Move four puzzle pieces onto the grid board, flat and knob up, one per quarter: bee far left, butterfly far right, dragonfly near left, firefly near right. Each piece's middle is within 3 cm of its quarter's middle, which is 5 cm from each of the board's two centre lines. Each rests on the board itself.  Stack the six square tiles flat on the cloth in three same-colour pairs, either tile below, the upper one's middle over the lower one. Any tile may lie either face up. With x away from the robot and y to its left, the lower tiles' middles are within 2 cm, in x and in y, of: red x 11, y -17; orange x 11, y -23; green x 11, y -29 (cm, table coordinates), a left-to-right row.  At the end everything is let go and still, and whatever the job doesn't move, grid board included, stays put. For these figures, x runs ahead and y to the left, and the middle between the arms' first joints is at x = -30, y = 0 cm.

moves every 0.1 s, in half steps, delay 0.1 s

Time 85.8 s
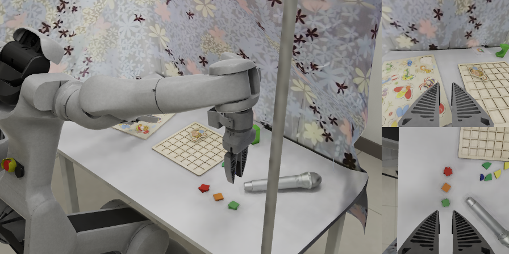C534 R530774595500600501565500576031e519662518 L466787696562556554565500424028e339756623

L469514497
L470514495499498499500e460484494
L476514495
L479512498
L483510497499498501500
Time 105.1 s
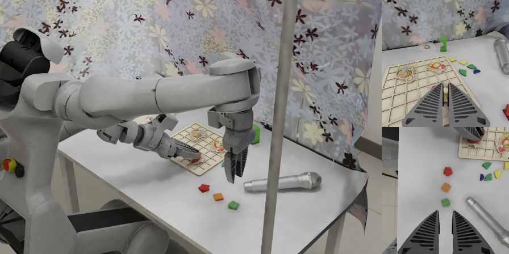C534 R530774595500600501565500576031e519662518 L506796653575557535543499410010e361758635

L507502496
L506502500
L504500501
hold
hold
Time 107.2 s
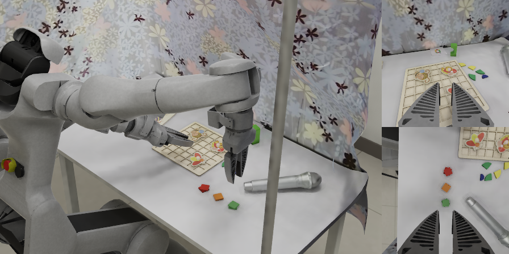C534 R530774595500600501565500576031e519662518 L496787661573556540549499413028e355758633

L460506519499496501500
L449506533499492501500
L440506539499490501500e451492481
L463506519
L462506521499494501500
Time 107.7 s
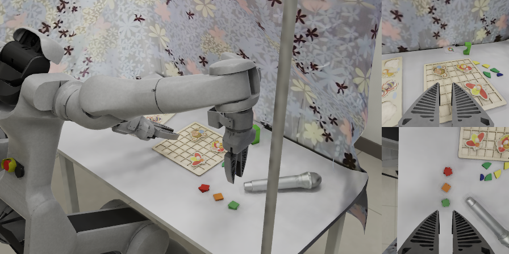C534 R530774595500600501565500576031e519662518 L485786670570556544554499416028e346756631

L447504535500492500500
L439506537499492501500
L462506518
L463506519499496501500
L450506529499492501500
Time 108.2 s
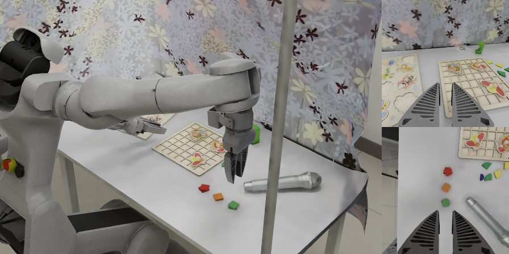C534 R530774595500600501565500576031e519662518 L474786679566556549560500420028e337754629

L442506537500490500500
L464506518
L463506519497496500500
L451502533497494500500
L443504539499492501500
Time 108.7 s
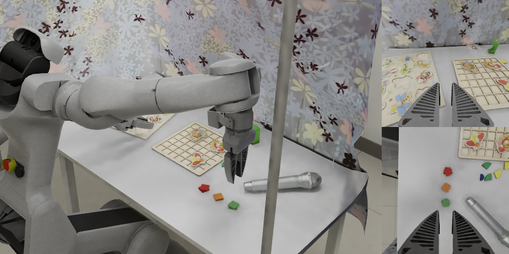C534 R530774595500600501565500576031e519662518 L462787688563556554565500424028e329751627

L464506518
L464508518499494499500
L452508530499492499500
L444512535499490501500
L464512518
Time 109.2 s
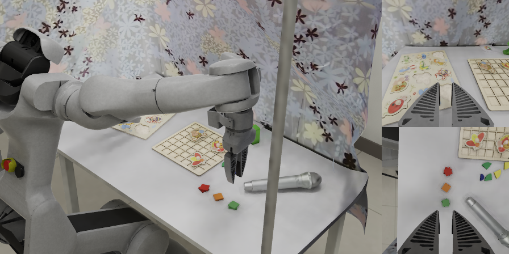C534 R530774595500600501565500576031e519662518 L450787697559556558570500429028e321746624

L474514514499496499500
L474516517
L470518518499496501500
L473514515
L480512511499496501500
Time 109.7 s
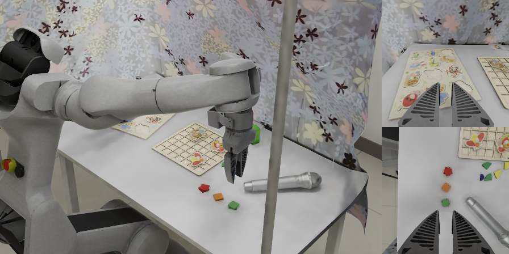C534 R530774595500600501565500576031e519662518 L443790702557556560573500432028e317743622

L487510507
L489508506
L489508506500498500500
L490508504
L490508507
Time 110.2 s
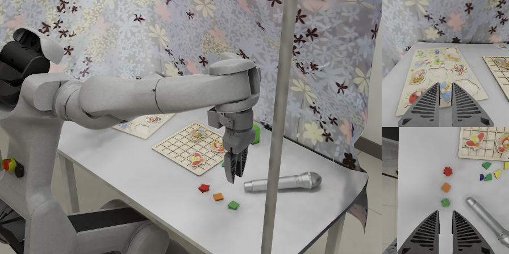C534 R530774595500600501565500576031e519662518 L440791704555557561574499433028e315742621

L490506507500498500500
L493504504
L494504503
L496502501
L496502501
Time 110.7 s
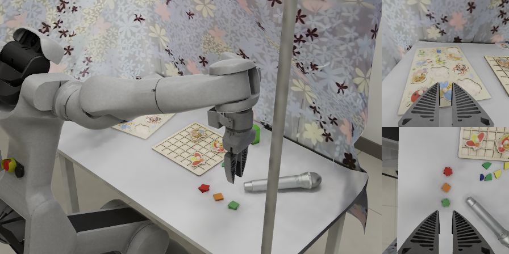C534 R530774595500600501565500576031e519662518 L439792705555557561575499434028e315742620

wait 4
L506508509
L510514513
L513514513
L513510510
L508506506
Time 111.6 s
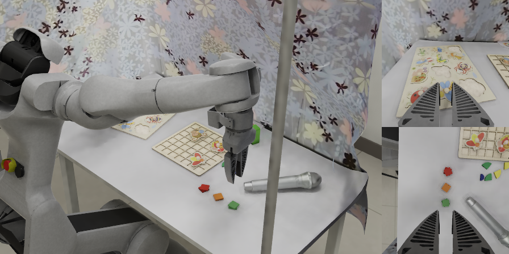C534 R530774595500600501565500576031e519662518 L440795707554557562575499434028e316743621

L506506503
L504508501
L506510500
L506510500
L503508500
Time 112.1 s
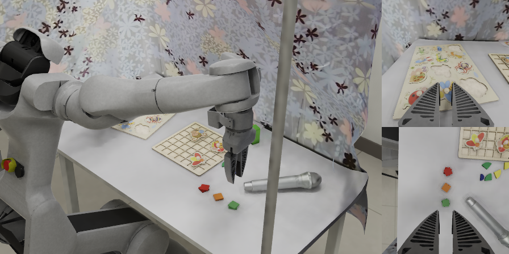C534 R530774595500600501565500576031e519662518 L440797708554557562575499434028e317743622

L503506500
L501504499
L503504497
hold
hold
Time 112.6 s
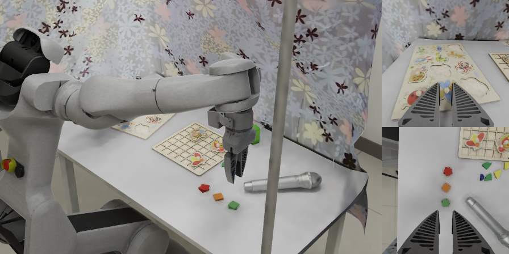C534 R530774595500600501565500576031e519662518 L441798708555557562575499434028e317743622

hold
hold
L501500499500500500477
L500500500500500500477
L500500500500500500491
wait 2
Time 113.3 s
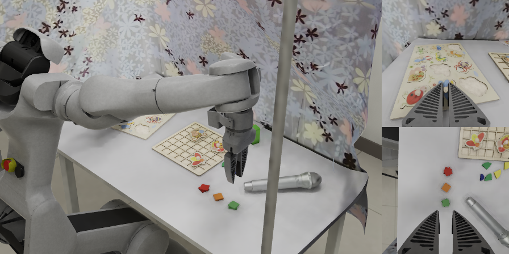C534 R530774595500600501565500576031e519662518 L441798708555557562575499434010e317743622

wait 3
L504470496500502500490
L509440494500504500490
L531450475500508500490
L551476458500510500490
L561488451499512499490
L537490472500508500490
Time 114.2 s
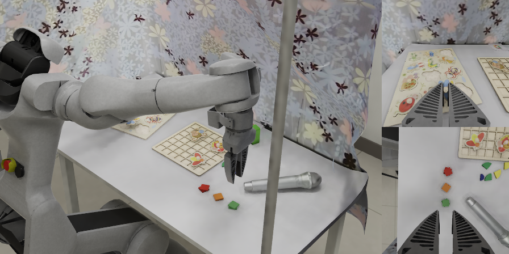C534 R530774595500600501565500576031e519662518 L448790702558557558571499430010e320745624

L537494472500506500490
L550498460500508500490
L559496457500510500490
L539498474501508501490
L539498474501506501490
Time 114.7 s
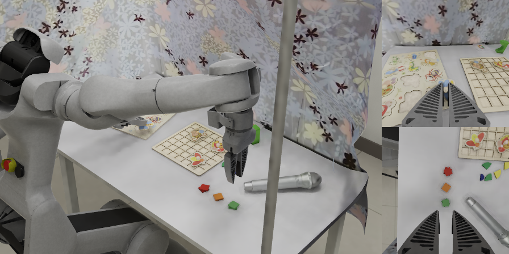C534 R530774595500600501565500576031e519662518 L460789692563557554566499425010e327749628

L549500464501508501490
L557498458500510500490
L538498476500506500490
L539498474500506500490
L549502464501508501490
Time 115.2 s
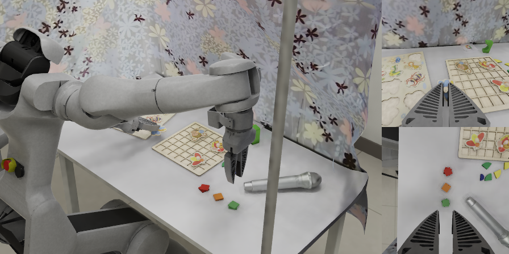C534 R530774595500600501565500576031e519662518 L471789683566557549560499420010e334752630

L554500461500510500490
L540498475500508500490
L529510481
L524522482501504501490
L521522488500504500490
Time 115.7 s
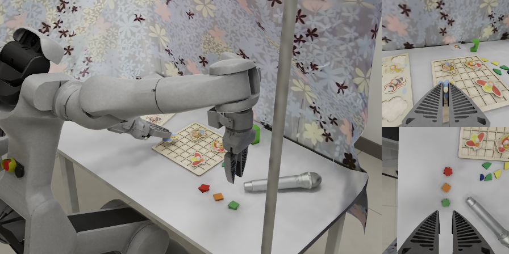C534 R530774595500600501565500576031e519662518 L481791675569557545555499416010e341755632

L519516490
L514514492501504499490
L513510493
L509508494
L509506494
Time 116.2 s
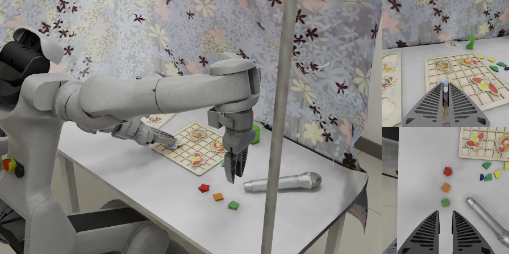C534 R530774595500600501565500576031e519662518 L485795673570557543553499415010e343755634

L507506496
L507506496500502500490
L506504497
L504504499
L503504500
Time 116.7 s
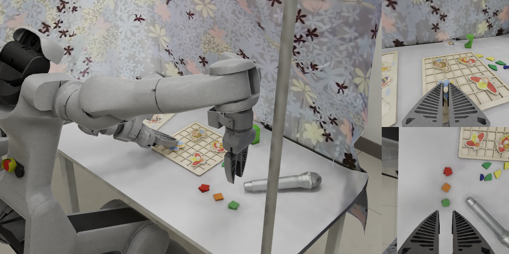C534 R530774595500600501565500576031e519662518 L486796672571557543552500414010e344755634

hold
hold
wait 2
L500500500500500500520
L500500500500500500520
L500500500500500500517
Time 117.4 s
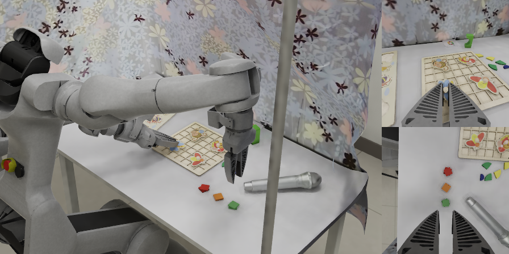C534 R530774595500600501565500576031e519662518 L486797672571557542552499414019e344755634

hold
hold
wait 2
L497474497
L493446496
L476434481
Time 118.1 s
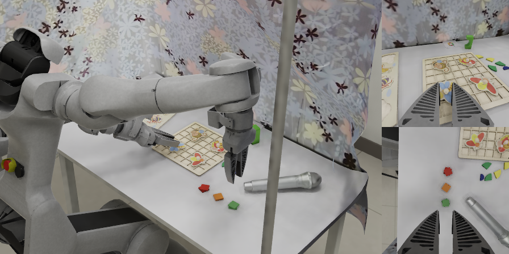C534 R530774595500600501565500576031e519662518 L486793672571556543552500415028e343755634

L459436470
L445444458
L440448455
L462472470
L485496484
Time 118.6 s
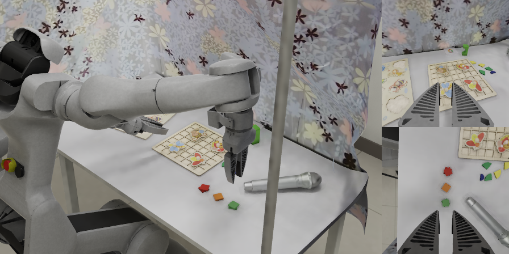C534 R530774595500600501565500576031e519662518 L476778666571556543552500415028e340755627

L494504494
L496502496
L497502497
L499504496
hold
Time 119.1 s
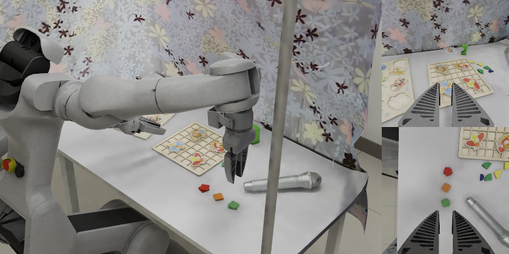C534 R530774595500600501565500576031e519662518 L475778665571556543552500414028e339755626

hold
hold
hold
hold
hold
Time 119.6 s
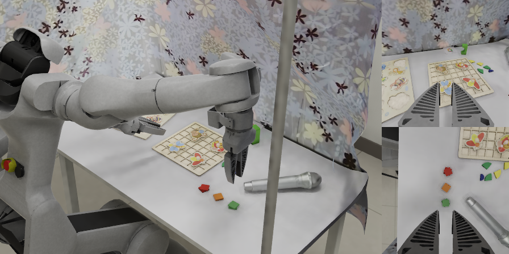C534 R530774595500600501565500576031e519662518 L475778665571556543552500414028e339755626

hold
hold
hold
hold
hold
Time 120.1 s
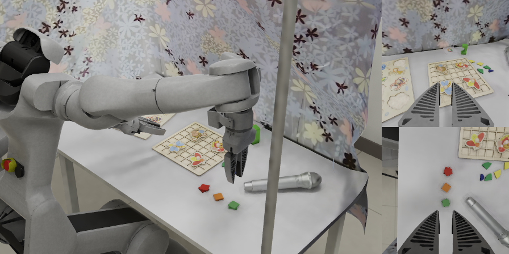C534 R530774595500600501565500576031e519662518 L475778664571556543552500414028e339755626

hold
hold
hold
hold
hold
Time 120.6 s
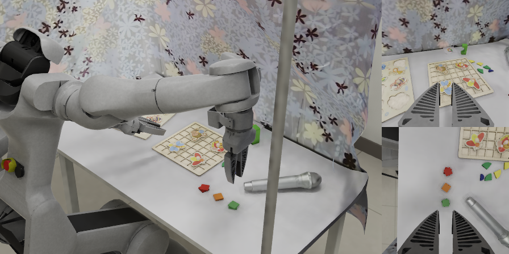C534 R530774595500600501565500576031e519662518 L475778664571556542552500414028e339755626

done
